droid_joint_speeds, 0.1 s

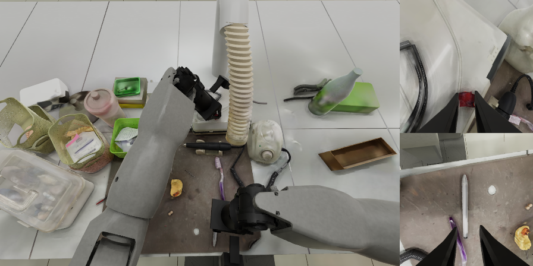R joints -31 -27 81 113 46 3 81, 253 99 78, -15 20 -97, 15 97 18, 29. L joints 18 19 -21 -82 -29 52 77, 591 98 83, 4 -51 -86, -81 -52 26, 21. Camera 274 157 633, 41 0 -91, -1 -100 0

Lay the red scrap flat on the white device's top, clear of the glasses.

[-0.02, 0.00, 0.02, 0.00, -0.01, -0.01, -0.02, 0.68, 0.01, 0.00, 0.00, 0.00, -0.01, 0.00, 0.00, 0.82]
